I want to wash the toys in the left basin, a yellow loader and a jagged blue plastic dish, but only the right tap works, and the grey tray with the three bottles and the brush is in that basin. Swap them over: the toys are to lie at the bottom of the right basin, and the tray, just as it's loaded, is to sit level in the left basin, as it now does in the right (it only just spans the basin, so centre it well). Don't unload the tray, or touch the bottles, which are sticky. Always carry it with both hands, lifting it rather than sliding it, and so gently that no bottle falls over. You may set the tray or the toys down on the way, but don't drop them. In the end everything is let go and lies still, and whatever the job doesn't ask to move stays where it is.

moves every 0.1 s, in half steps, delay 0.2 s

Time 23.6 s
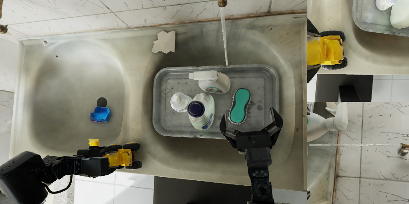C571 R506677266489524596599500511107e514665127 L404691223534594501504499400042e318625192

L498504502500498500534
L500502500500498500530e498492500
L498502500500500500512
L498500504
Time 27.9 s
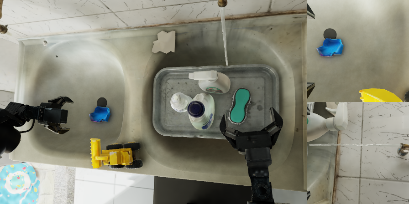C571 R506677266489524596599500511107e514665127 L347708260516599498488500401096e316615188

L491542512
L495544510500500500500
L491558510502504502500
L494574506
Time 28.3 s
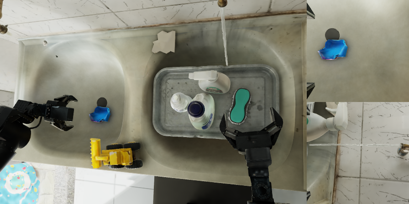C571 R506677266489524596599500511107e514665127 L344719263514599498486500401096e319629188

L492574508500502502500
L491572510
L496566508500502502500
L496544506
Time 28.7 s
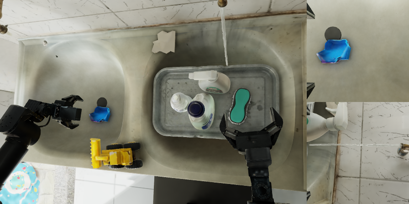C571 R506677266489524596599500511107e514665127 L341734265513599498483500401096e324640190

L498536504
L496534506
L498534504500500502500
L498526504
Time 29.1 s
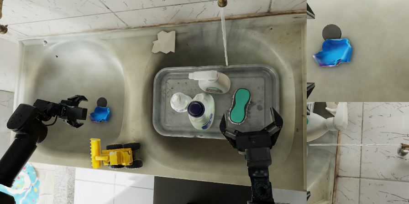C571 R506677266489524596599500511107e514665127 L340742266512599498482500402096e327645192

L500522502
L498518502
L500510502
L500508502500502500500
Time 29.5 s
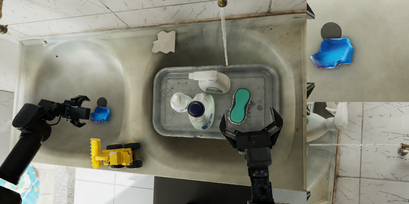C571 R506677266489524596599500511107e514665127 L340747266511599498482500402096e329648194

L502510502
L502514500
L500514502
L500510502
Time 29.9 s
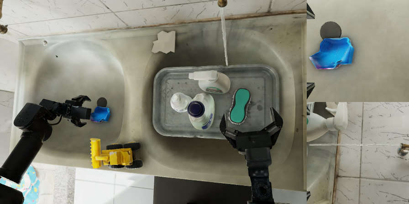C571 R506677266489524596599500511107e514665127 L339749266511599498482500402096e330649195

L502504502
L502502500
hold
hold
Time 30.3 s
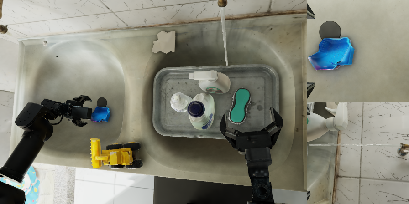C571 R506677266489524596599500511107e514665127 L339750267511599498482500402096e331650196

L502508498
L502516496
L504536494
L504550492500500502500
L509560490
L508564492
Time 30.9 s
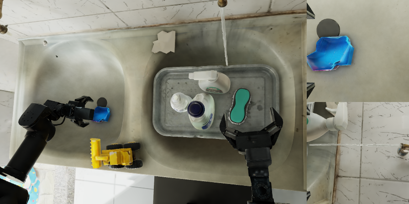C571 R506677266489524596599500511107e514665127 L339755266510599498481500402096e334652197

L506554496
L504542500
L504528502
L504522500
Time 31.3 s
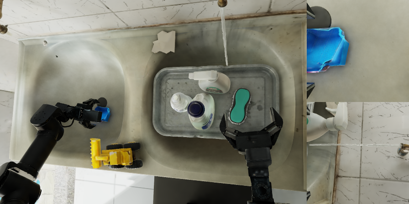C571 R506677266489524596599500511107e514665127 L341767265510599498481500402096e340657200

L502512500500498500460
L500504502500498500460
L500500502500498500460
L500500500500500500460
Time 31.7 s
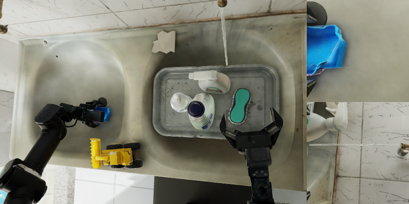C571 R506677266489524596599500511107e514665127 L341771265510599498482500402082e343659203

L500500500500500500460
L500500500500500500460
hold
hold
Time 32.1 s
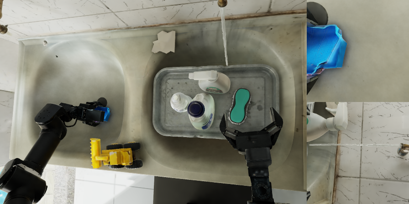C571 R506677266489524596599500511107e514665127 L341771265510599498482500402077e343659203

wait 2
L500490500
L500480500
L498460500
L500446498
L500454500
L500468498
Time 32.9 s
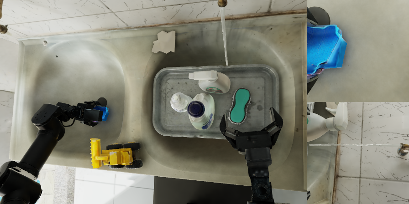C571 R506677266489524596599500511107e514665127 L341765265510599498483500402077e339657200

L498484498
L498494500
hold
hold
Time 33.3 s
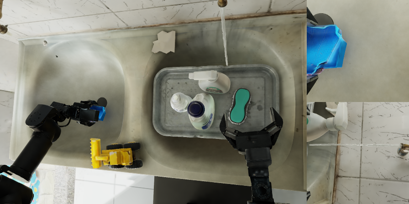C571 R506677266489524596599500511107e514665127 L341759265510599498482500402077e335653197

L498490498500496500490
L496478498500492500490
L488450497500482500490
L486428495500474500490
L482410495500468500490
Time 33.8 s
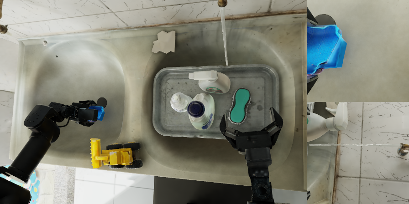C571 R506677266489524596599500511107e514665127 L341756265510599499487500401077e333651195

L484402491500466500490
L482396493500464502490
L482396493500464502490
L480402491502466502490
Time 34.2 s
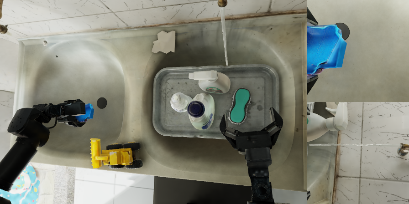C571 R506677266489524596599500511107e514665127 L337735263510599501516499401077e324639188

L477406489502466502490
L469420482500464502490e477430483
L463428480500464502490e481432483
L460444470500464500490
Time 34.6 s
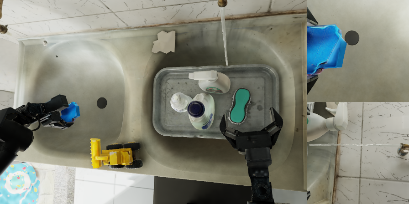C571 R506677266489524596599500511107e514665127 L334718262510599504539500408077e318627185

L452454465500464502490
L448470453498462500490
L446476455500462500490
L467486474500476500490
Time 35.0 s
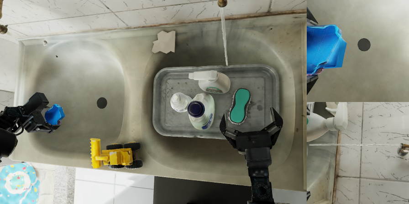C571 R506677266489524596599500511107e514665127 L324706255508599506564500423077e316622178

L467492472500478500490
L454494463500472500490
L460496468500476500490
L456500468500476500490
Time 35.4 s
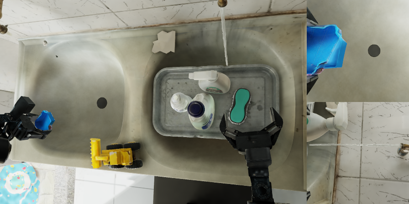C571 R506677266489524596599500511107e514665127 L317704249506600507576500435077e317626170

L446502461502472500490
L452504461500474500490
L454502461500474500490
L446502459500470500490
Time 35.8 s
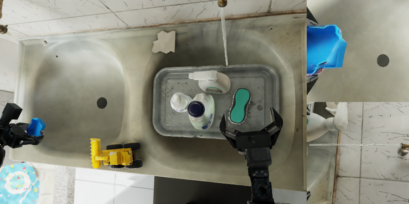C571 R506677266489524596599500511107e514665127 L308704242505599509586500449077e319629164

L452504461500474500490
L452502463500474500490
L446502457500470500490
L452502463500474500490
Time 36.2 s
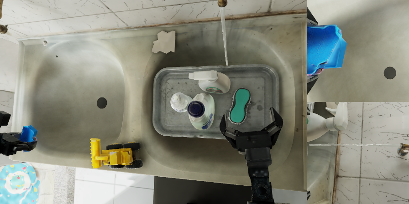C571 R506677266489524596599500511107e514665127 L299705235504599510594500466077e321631159

L456508466500478500490
L456510468500478502490
L460512468500478502490
L477518483500486500490
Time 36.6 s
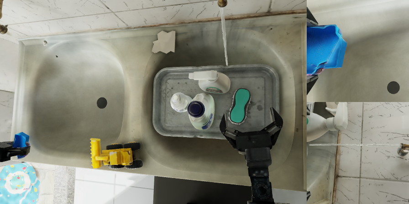C571 R506677266489524596599500511107e514665127 L289706228502599510598500482077e323633156

L488526493
L498526500
L498522498
L498518498
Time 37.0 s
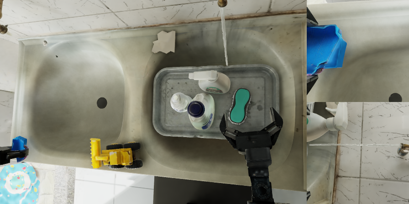C571 R506677266489524596599500511107e514665127 L285710224501600510600500490077e324636156

L498514498
L500512500
L500512500
L500512500
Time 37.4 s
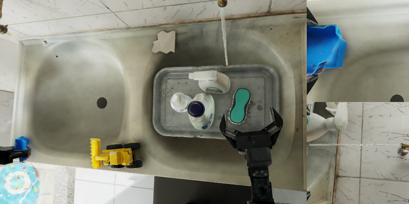C571 R506677266489524596599500511107e514665127 L285713224501600510600500490077e324637156

L500512500
L500508500502500500520
L500504500502498500520
L500500500500498500518
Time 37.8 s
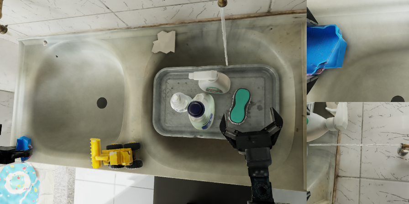C571 R506677266489524596599500511107e514665127 L285715224501599510600500490077e324638157

L500500502500500500506e496492502
hold
L496498498
hold
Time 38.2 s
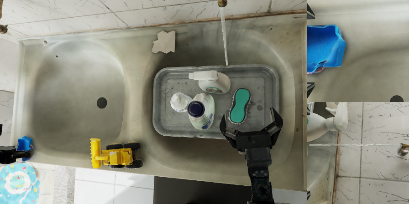C571 R506677266489524596599500511107e514665127 L285716224501599511600500491095e324638157

hold
hold
hold
hold
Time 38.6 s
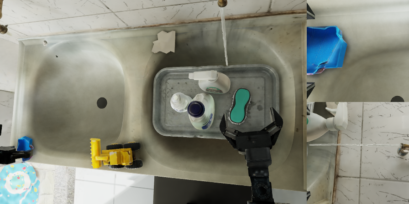C571 R506677266489524596599500511107e514665127 L285715224501599510600500491095e324637156

hold
hold
hold
R508504494498508506460 L500490500
R517508491495514512460 L500478500
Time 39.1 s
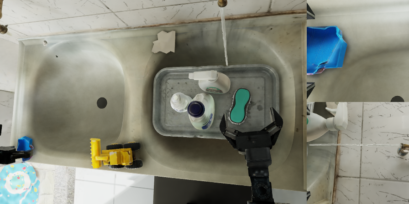C571 R506677266489524596599500511107e513665127 L285715224501599510600500491095e324637156

R525514483491522520460e493492488 L506454504
R531514482489528523460e495490486 L510436507500502500500
R527514481489524519461 L529446522500510500460
R523512483493522518473 L546466533500514500460
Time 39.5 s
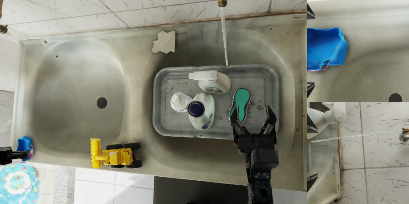C571 R510679264498527596599511499061e510664126 L286709224502599510600499491095e323635156

R521510485493518514488e500492492 L552478533500514498460
R519510487493518514500e516492493 L556488535500516498460
R521508489493516512500 L562494539500518498472
R519510487493516514500 L566494542498518496484
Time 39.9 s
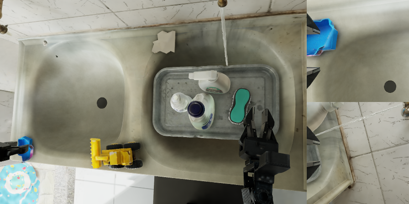C571 R515682261509533594596523483028e507663124 L294702230503599510598499483049e322632157

R515506491497512510500e516494495 L543496528500512498495
R515504491497512510500e528494496 L540496530500512498500
R515512489493514512500 L554496533500514498500
R519512487493518514500 L564492544500518498500
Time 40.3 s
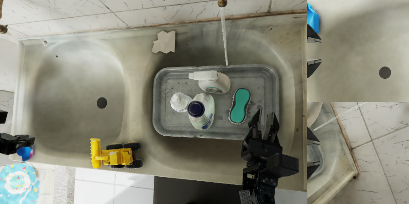C571 R518683259515537591591531472027e508663124 L304701237506599509596497473027e320631162

R512506493496512508500e520496499 L543496528500510498500e493488526
R512504493495510510500e538496498 L541496528500510498500
R513510491493512512500 L550494533500514498500
R521512487493516514500 L564494542500518498500
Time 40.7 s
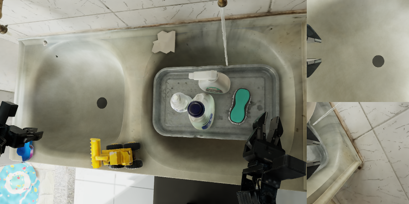C571 R521685257521543588585537462027e509662123 L314701243508599509593496464027e319630168

R512506493495510510500e524496499 L541494528500512500500
R514506493495512510500e540494500 L541494528500512498500
R511512489491512512500 L554496535500514498500
R513514487489514515500 L564494544500516498500
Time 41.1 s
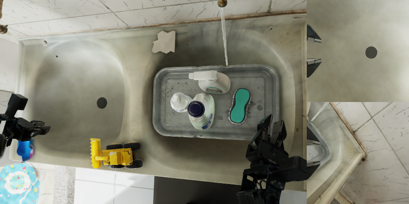C571 R524686255525548584577542453027e512662124 L324700249510599507589494456027e318629175

R510506495495508510500e528496504 L540492530500512498500e496480538
R512504495495508510500e544494504 L539492528502512498500e496478538
R509516488489508513500 L548496535500514500500
R513514487489512515500 L564496540500516498500
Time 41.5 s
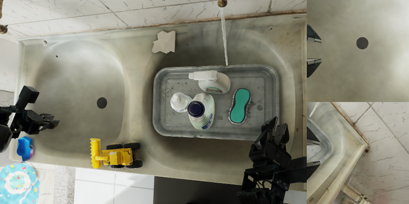C571 R526689252527556578568547444027e516662124 L335699256512599506584493447027e318628184

R510508495493508510500e538494506 L540494530502510500500
R508508494493506510500e554488507 L544496530502512498500
R505516488487504513500 L558500533500514498500e513510547
R507518486487508517500 L570500538500516496500
